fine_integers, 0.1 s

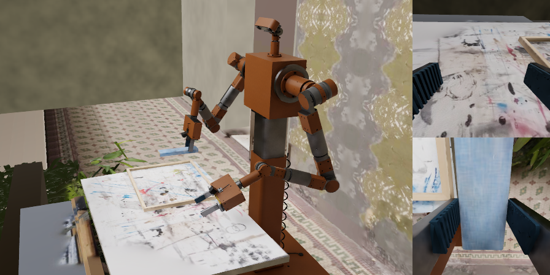R 333 -267 65, 17 0 -99, 0 -100 0, 47. L 483 352 67, 90 -8 -42, -7 -100 4, 88. Camera 948 1674 864, -32 -88 -34, -94 34 0
33334,-26726,6521,31281,13,2706,4722,48279,35158,6688,25898,-636,16501,8800

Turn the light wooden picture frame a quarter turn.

33405,-26516,6563,31306,58,2750,395,49889,26464,5655,25488,-2568,14516,8800
